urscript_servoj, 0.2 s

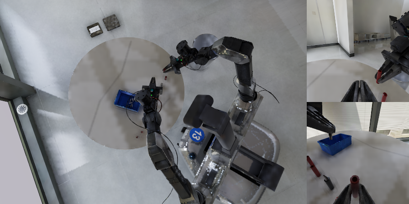R joints 7 92 -56 -21 29 -30, 444 -197 508, 55 59 -59, 73 -68 0, 10. L joints -45 120 -107 -6 -13 28, 465 -98 570, 40 -84 -38, -90 -43 1, 3. Camera 313 165 1508, 9 -16 -98, -86 -51 0
servoj([0.1288, 1.6040, -0.9722, -0.3693, 0.5023, -0.5285]) # right
rq_move(227) # right
servoj([-0.7787, 2.0969, -1.8628, -0.0963, -0.2210, 0.4929]) # left
rq_move(246) # left

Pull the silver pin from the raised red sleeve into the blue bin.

servoj([0.1143, 1.6054, -0.9267, -0.4303, 0.4931, -0.5071]) # right
rq_move(255) # right
servoj([-0.7337, 2.0492, -1.8471, -0.0217, -0.1978, 0.4958]) # left
rq_move(255) # left
